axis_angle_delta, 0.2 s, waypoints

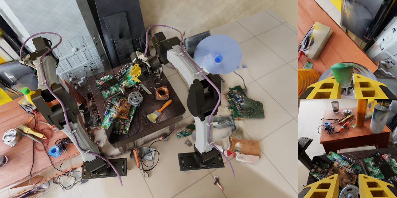R 351 57 239, -23 89 -40, 97 24 -2, 20. L 443 518 171, 17 65 -74, 97 -26 -1, 10. Camera -97 14 843, 47 -2 -88, -8 -100 -2

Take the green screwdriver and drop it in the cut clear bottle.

right position: 0.0 0.0 0.0; rotation: -0.29 0.96 0.03 0.1; gripper: 2.0
left position: 0.1 0.0 -0.4; rotation: -0.17 0.98 -0.13 0.7; gripper: 0.0
